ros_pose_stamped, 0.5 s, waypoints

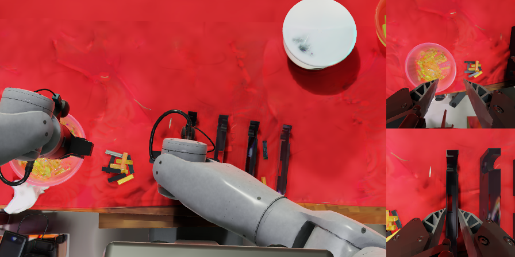R 229 35 24, 18 -2 -98, -10 -100 0, 21. L 224 274 127, 0 0 -100, -18 -98 0, 52. Camera 98 14 1086, 19 1 -98, 4 -100 0
right_pose: {position: {x: 0.2288, y: 0.0353, z: 0.0242}, orientation: {x: 0.995, y: -0.049, z: 0.090, w: 0.006}}
right_gripper: {position: 0.0209}
left_pose: {position: {x: 0.2240, y: 0.2741, z: 0.1274}, orientation: {x: 0.996, y: -0.093, z: 0.001, w: 0.000}}
left_gripper: {position: 0.0516}

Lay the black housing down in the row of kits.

right_pose: {position: {x: 0.2286, y: 0.0364, z: 0.0242}, orientation: {x: 0.995, y: -0.050, z: 0.090, w: 0.005}}
right_gripper: {position: 0.0444}
left_pose: {position: {x: 0.2237, y: 0.2740, z: 0.1275}, orientation: {x: 0.996, y: -0.093, z: 0.000, w: 0.000}}
left_gripper: {position: 0.0185}
